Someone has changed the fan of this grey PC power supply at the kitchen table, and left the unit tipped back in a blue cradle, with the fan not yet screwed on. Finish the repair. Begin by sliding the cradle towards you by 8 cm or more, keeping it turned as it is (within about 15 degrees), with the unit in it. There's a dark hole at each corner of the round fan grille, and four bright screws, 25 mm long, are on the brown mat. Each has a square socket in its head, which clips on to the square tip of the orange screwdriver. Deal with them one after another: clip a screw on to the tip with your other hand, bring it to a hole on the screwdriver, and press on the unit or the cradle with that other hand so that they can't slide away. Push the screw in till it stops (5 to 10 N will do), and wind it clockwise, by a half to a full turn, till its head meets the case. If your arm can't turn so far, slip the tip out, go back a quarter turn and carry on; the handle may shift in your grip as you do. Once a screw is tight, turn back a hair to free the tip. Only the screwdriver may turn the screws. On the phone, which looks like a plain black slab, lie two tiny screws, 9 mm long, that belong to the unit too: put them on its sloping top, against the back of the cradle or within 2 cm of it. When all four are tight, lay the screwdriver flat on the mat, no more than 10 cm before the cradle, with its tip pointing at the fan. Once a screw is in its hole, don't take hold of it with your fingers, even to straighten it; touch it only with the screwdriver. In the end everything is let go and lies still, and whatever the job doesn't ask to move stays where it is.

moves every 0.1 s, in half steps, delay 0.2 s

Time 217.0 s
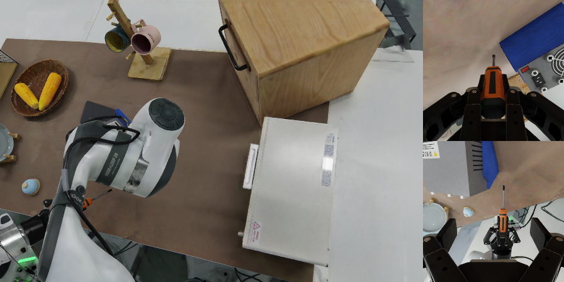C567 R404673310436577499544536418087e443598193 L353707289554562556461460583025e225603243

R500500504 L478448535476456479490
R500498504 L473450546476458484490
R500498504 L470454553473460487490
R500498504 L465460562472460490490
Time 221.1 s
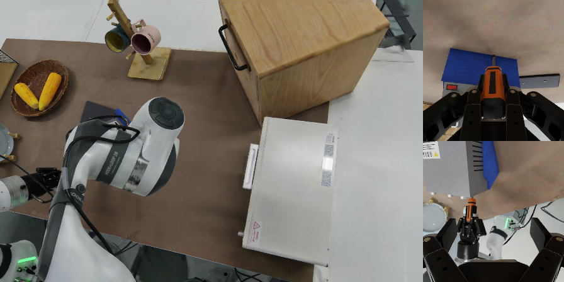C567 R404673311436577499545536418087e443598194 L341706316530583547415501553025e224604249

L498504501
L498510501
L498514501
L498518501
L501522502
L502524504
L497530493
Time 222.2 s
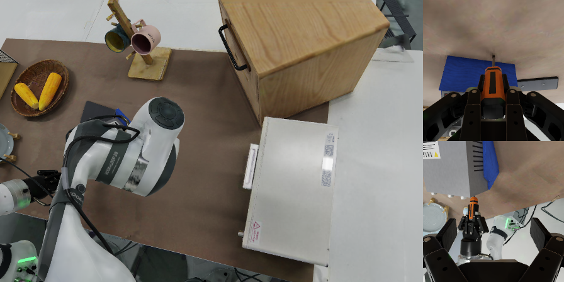C567 R404673311436577499545536418087e443598194 L340710315529583548416498554025e225603249

L476574452493498499490
L473586450492498501490
L472596447490498502490
L475590454487496505490
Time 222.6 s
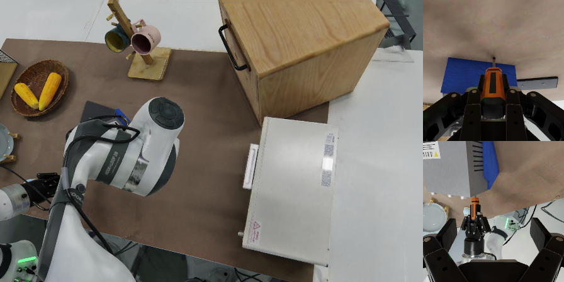C567 R404673311436577499545536418087e443598194 L339712312531580551416499554025e225603247

L481582465489496505490
L488568477491498504490
L493560483494498500490e564482513
L497546488494498500490
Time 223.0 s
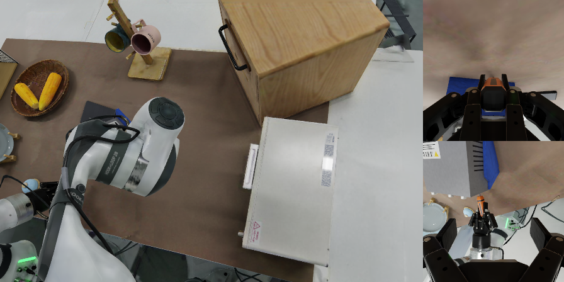C567 R403673311436577499545536418087e443598194 L335721307530582549415498553025e228602247

L500540489493498499490
L503536490491498499490
L504534490493500499490
L505534491493500499490
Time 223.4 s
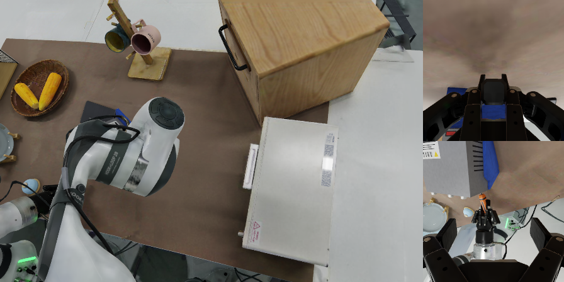C567 R403673311436577499545536418087e443598194 L334726306529582550415498553025e232601248

L505534491493500499490
L505534491493498499490
L506528493491498499490
L508522494491498499490
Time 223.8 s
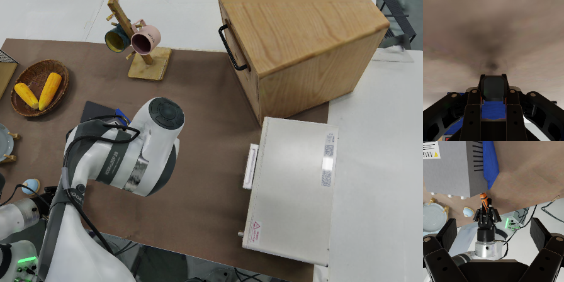C567 R403673311436577499545536418087e443598194 L333728305529582550415498553025e235600249

L508518494493500499490
L510516494493500499490
L510516494493500499490
L510514494493500499490
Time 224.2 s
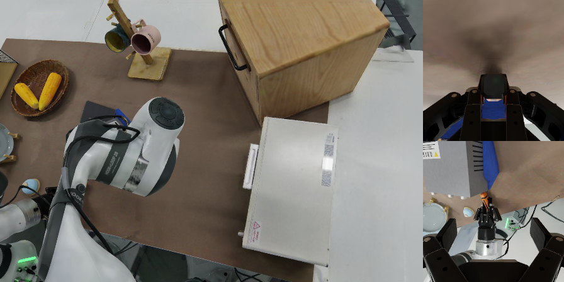C567 R403673311436577499545536418087e443598194 L333729305529582550415498553025e237600249

L507514495493500499490
L506510498
L502506499
hold
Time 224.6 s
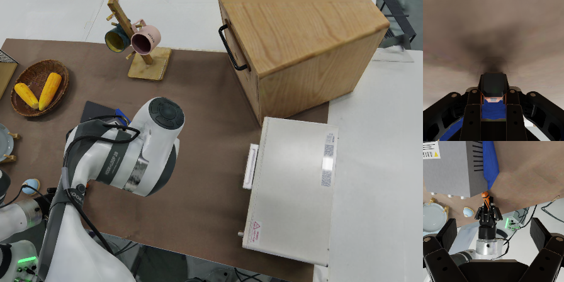C567 R403673311436577499545536418087e443598194 L334731304529583547415500553025e239600250

L496502500
L495502498
L495502498
L495502498
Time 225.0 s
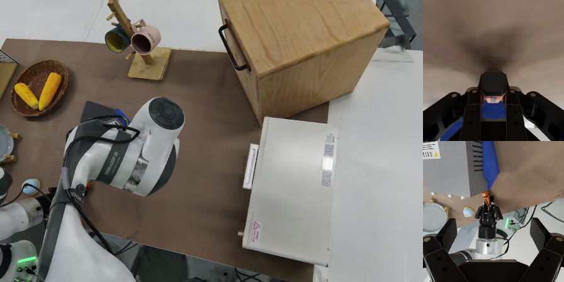C567 R403673311436577499545536418087e443598194 L335731305530583547415500553025e240599250

L495502498
L495502498
L495502498
L495502498
L495502498500500500519
L495502498500500500519
L495502498501500502519
L496502500501498502513
hold
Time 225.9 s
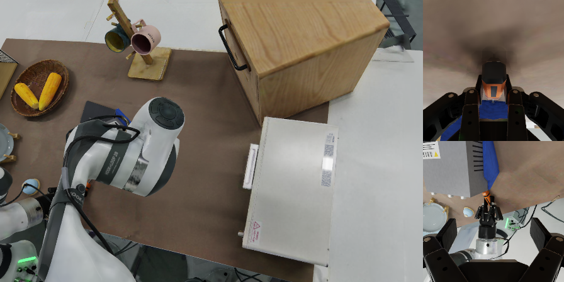C567 R403673311436577499545536418087e443598194 L335731304530583547415501553043e240599250

hold
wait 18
L496478502
L496458502
L495432504498492496500
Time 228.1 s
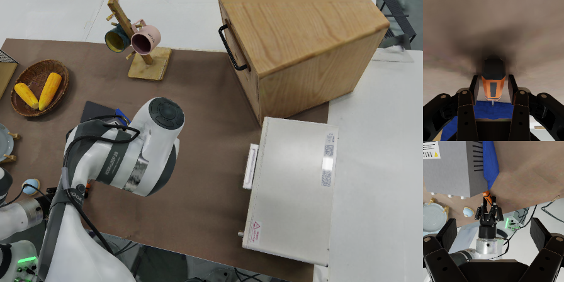C567 R403673311436577499545536418087e443598194 L335731304530583546415501553044e239600250

L495410509497484493500
L488396518495474487477
L481394521491466484477
L472406527488462481477
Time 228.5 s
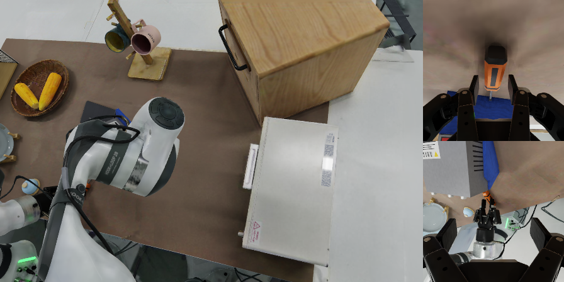C567 R403673311436577499545536418087e443598194 L335724306528585545411506544043e231601248

L465420532485460480492
L460436545483458481500
L458448556482458482500
L465456568485456485500
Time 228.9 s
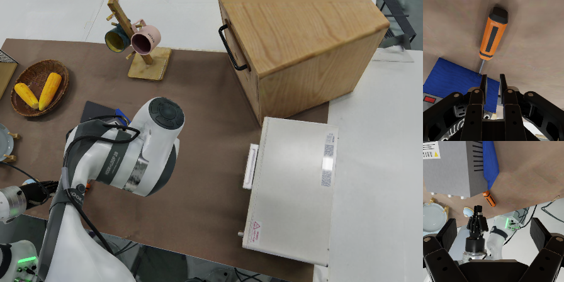C567 R403673311436577499545536418087e443598194 L331713311527585545404518523020e219606244

L475460577486454486500
L487468579493450492500
L496474580497446497500
L506482584500444500500
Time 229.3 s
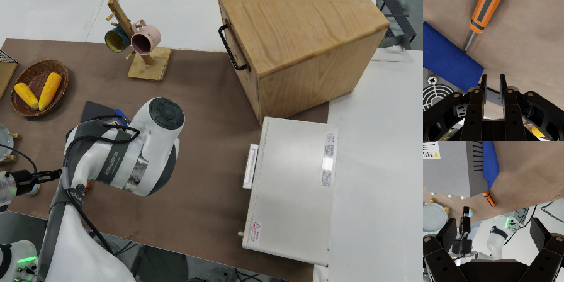C567 R403673311436577499545536418087e443598194 L326708321525586544404528499020e217607243

L513486590501444502500
L520490596503444503500
L521490599505444502500
L522490601507442501500
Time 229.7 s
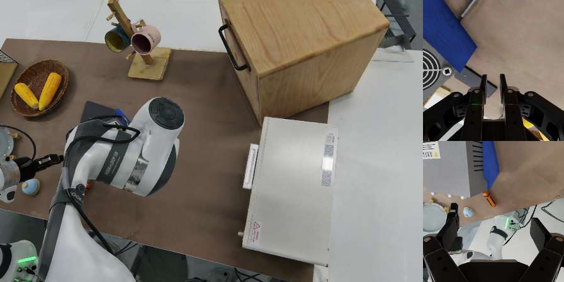C567 R403673311436577499545536418087e443598194 L325707333515586549409531473020e226603245

L524490600509442501500
L523490599511442500500
L524490596513444499500
L523490592514444498500
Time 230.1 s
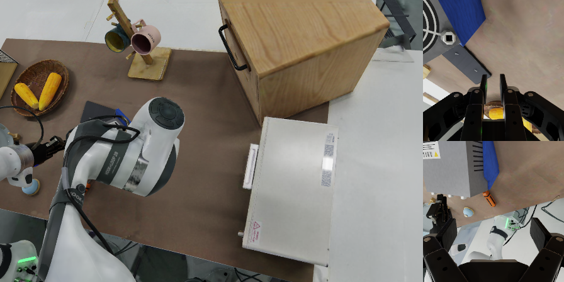C567 R403673311436577499545536418087e443598194 L326707347502584554421534450020e241599249

L521490589516444498500
L520492585503450490500
L520494580489456483500
L517494577478460479500
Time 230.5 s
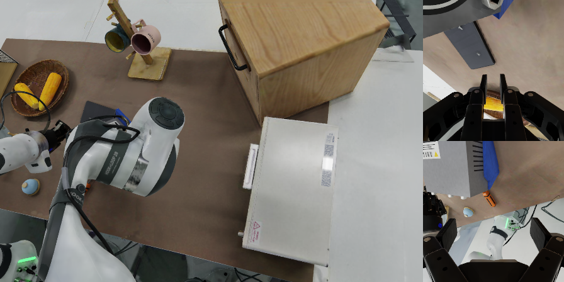C567 R403673311436577499545536418087e443598194 L327708359489581558438540432020e255599254

L514494576475464476500
L514496572472466475500
L517498569470468475500
L520502563471470477500
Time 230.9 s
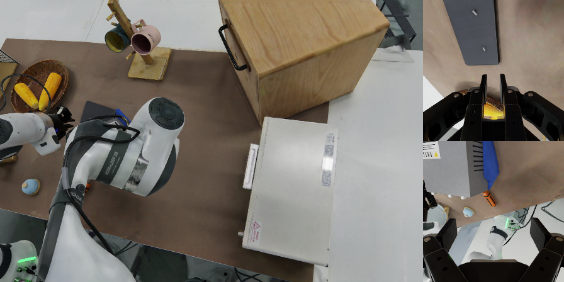C567 R403673311436577499545536418087e443598194 L326710369488589544462537415020e265600259

L522504558470470480500
L522508549467468483500
L523508540465468484500
L527514530466472486500
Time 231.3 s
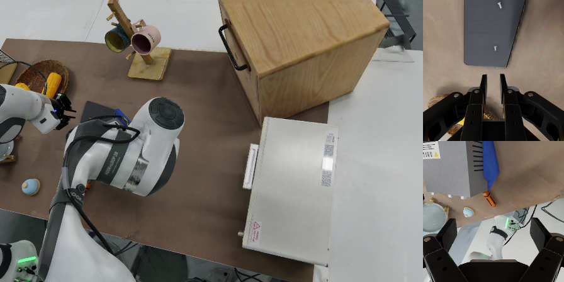C567 R403673311436577499545536418087e443598194 L324712378493595529484528405020e273603265

L530516520468476490500
L535516512472482490500
L538508504479490491500
L540504497482494492500
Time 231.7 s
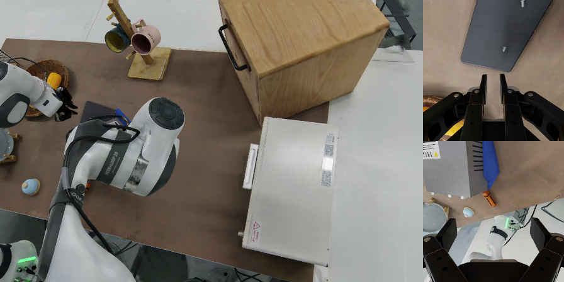C567 R403673311436577499545536418087e443598194 L323716383495599515503515401020e280607271

L539500490482496492500
L538500487481494491500
L536500487481494491500
L536500487481494491500
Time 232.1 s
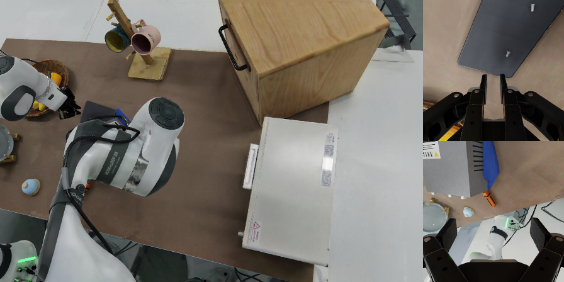C567 R403673311436577499545537418087e443598194 L323720384496600509510509401020e284610275

L536498487484496492500
L539492489486500493500
L540486486489502494500
L540482486491504495500
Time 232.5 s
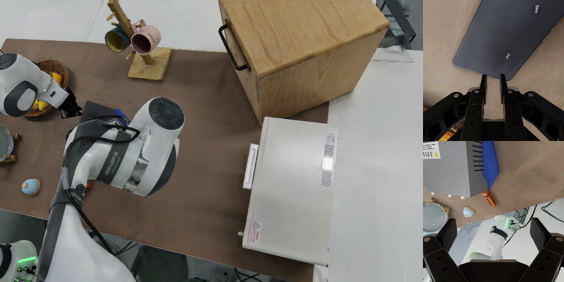C567 R403673311436577499545537418087e443598194 L323723384497600503516504401020e285612277

L540480486493504494500
L539480484493504492500
L531482487493504494500
L520488490496504495500
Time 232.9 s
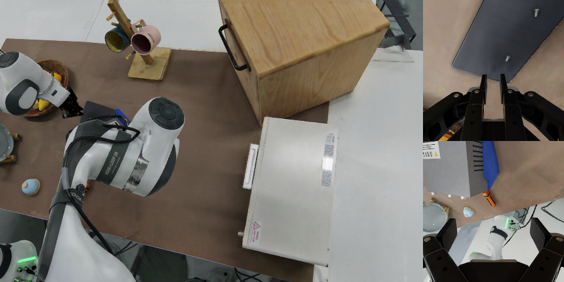C567 R403673311436577499545536418087e443598194 L325722384498600501516502401020e286613278

L507494495
hold
L497500499
hold
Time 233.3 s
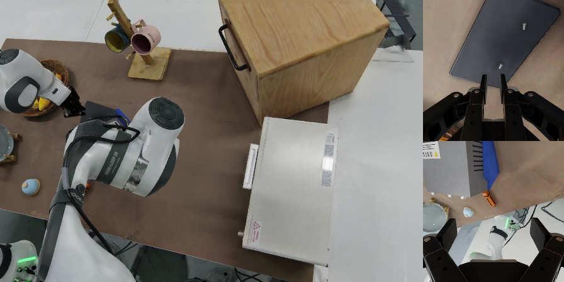C567 R403673311436577499545537418087e443598194 L328720383500600500515500401020e286613278

hold
hold
hold
hold
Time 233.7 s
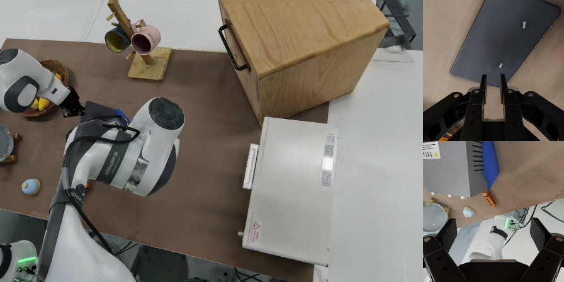C567 R403673311436577499545537418087e443598194 L328720383500600499514499401020e286613278

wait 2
L501514493500502500500
L506526489500504500500
L509538485500506500500
L510542487503506501500
L508540494504506500500
L507534501504504500500
L505530507
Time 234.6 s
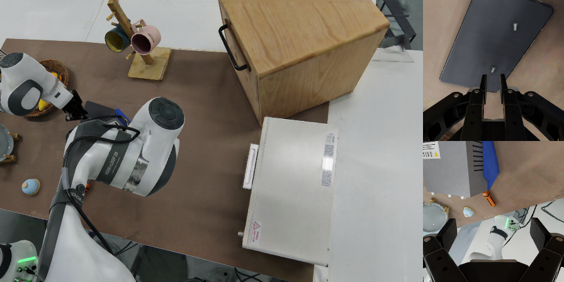C567 R403673311436577499545537418087e443598194 L329724379500600497511497401020e287613278

L502528510
L501528513506500500500
L501528513506500500500
L502528510506500500500
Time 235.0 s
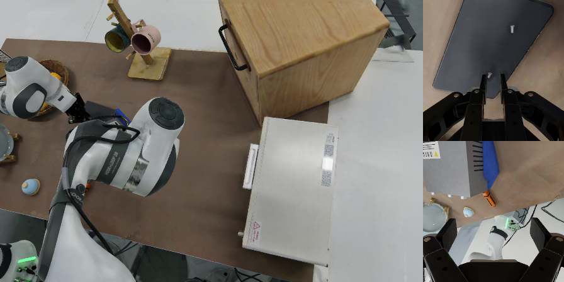C567 R403673311436577499545537418087e443598194 L329727378499600497510497401020e288614279

L502522510506500500500
L502518510506500498500
L501514513
L500514511
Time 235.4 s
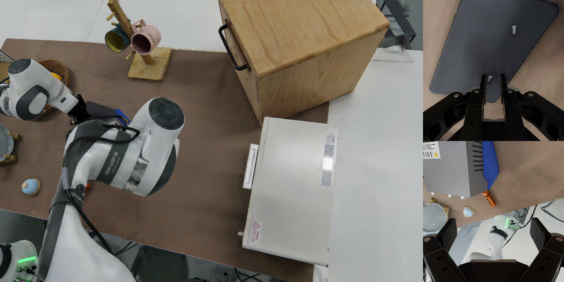C567 R403673311436577499545537418087e443598194 L329729378499600497510497401020e288614279

L500514511
L500514511
L499512509
L498512505
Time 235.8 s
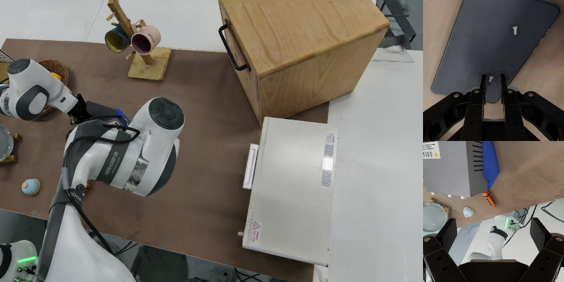C567 R403673311436577499545537418087e443598194 L330729379500600498510498401020e288614279

L499512503
L499512503
L498512501
L498512501
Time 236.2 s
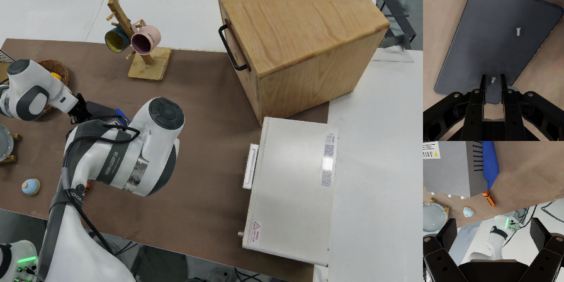C567 R403673311436577499545537418087e443598194 L330729380501600499510499400020e288614279

L498512501
L498512501
L498512501
L498512501
L498512501
L498508501
L498504501
L498504501501500502480
L498504501501500502480
L497504499501500502480
L498504496499500503495
